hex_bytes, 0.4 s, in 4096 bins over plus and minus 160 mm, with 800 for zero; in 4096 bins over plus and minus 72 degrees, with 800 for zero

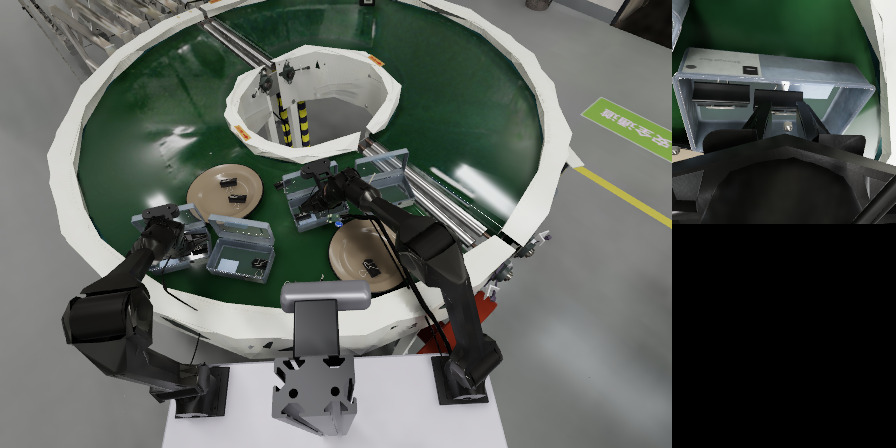R -56 823 588, -29 88 38, -88 -9 -47, 20. L -440 827 439, -33 90 28, -87 -18 -46, 21. Camera 877, -1 84 54, 100 2 0

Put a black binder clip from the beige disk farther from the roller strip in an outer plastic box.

8107FF817800800800FFF80D7F2814800800800FFF
